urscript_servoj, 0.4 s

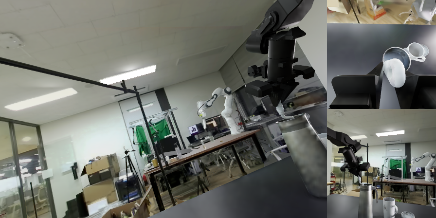R joints 3 112 110 -49 0 -3, 516 32 291, 62 4 -78, 10 -99 3, 10. Camera 19 386 292, 98 -3 20, 4 -94 -34
servoj([0.0606, 1.9572, 1.9235, -0.8579, -0.0026, -0.0539])
rq_move(226)

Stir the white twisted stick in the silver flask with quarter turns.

servoj([0.0013, 1.9658, 1.9638, -0.9344, -0.1884, -0.3842])
rq_move(255)
